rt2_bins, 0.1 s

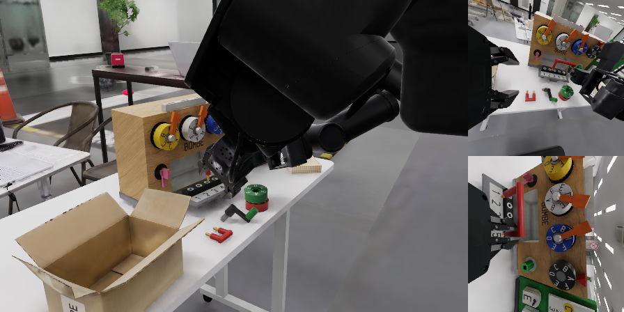R 484 -62 124, 92 -9 -38, -9 -100 0, 14. L 341 196 179, 63 -38 -67, -75 -11 -65, 58. Camera -128 780 500, 55 -76 -33, -81 -58 0

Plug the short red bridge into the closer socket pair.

0 128 128 128 128 128 128 255 128 125 124 137 128 116 116
